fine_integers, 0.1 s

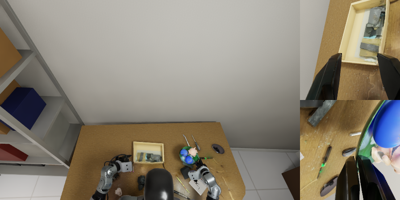R 270 -251 120, 70 12 -70, 59 45 67, 2. L 238 171 192, 57 -58 -58, -79 -21 -57, 41. Camera -64 45 1123, 64 3 -76, 6 -100 1
26990,-25072,12034,12250,21269,6602,242,23778,17095,19188,19761,-19684,14352,4113

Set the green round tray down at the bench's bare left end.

28076,-21841,11675,11764,21732,6757,0,25121,15752,19307,18402,-21587,14195,3448
